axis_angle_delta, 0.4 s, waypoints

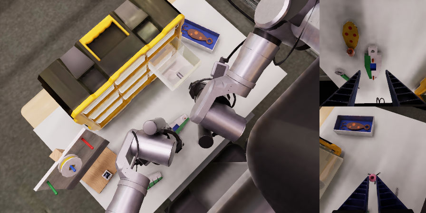R 243 -206 103, 34 -47 -81, -87 -48 -9, 17. L 224 -23 44, 0 -30 -95, 100 0 0, 55. Camera 178 82 1016, 14 -14 -98, -71 -71 0

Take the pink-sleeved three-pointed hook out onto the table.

right position: 0.1 -0.4 -3.7; rotation: 0.01 -0.20 -0.98 2.6; gripper: 0.0
left gripper: 5.5
